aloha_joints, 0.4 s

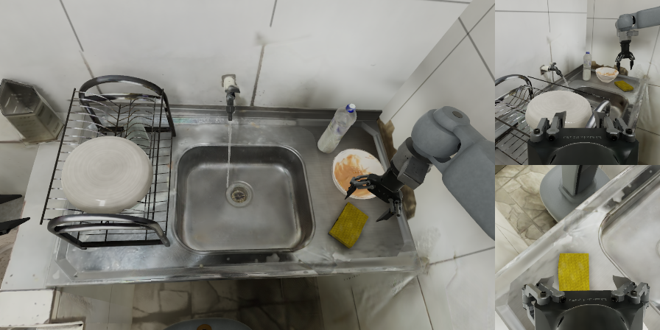R joints 68 28 -115 88 28 39 -85, 393 -413 133, -19 16 -97, 65 76 0, 95. L joints -11 28 44 -110 -76 13 68, 345 317 321, 45 -81 -37, -87 -48 1, 47. Camera 147 -1 864, 46 -14 -88, -6 -99 12
[-0.197, 0.482, 0.776, -1.923, -1.324, 0.231, 1.191, 0.46, 1.182, 0.486, -2.005, 1.533, 0.483, 0.685, -1.486, 0.93]

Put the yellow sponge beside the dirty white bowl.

done
